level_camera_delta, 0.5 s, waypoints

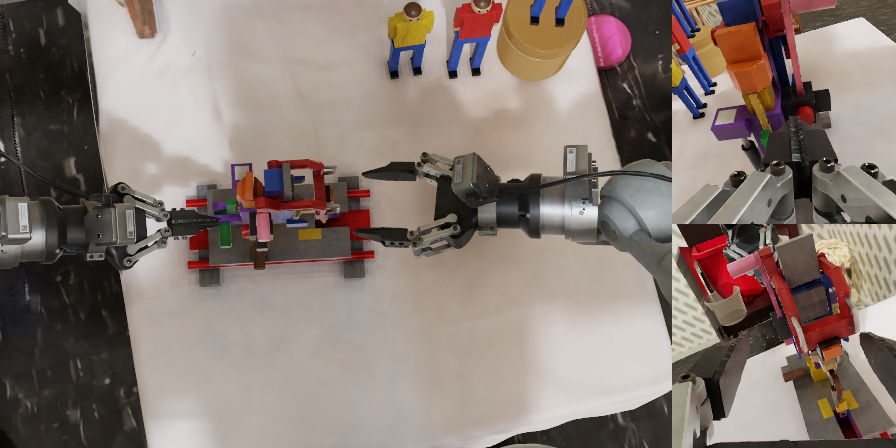R 32 1147 308, -97 23 8, 13 24 96, 72. L -137 1172 293, 89 43 15, 9 16 -98, 0. Camera 1359, 0 97 24, 100 0 0

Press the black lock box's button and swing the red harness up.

R493517518518485498501 L504516494491484484500
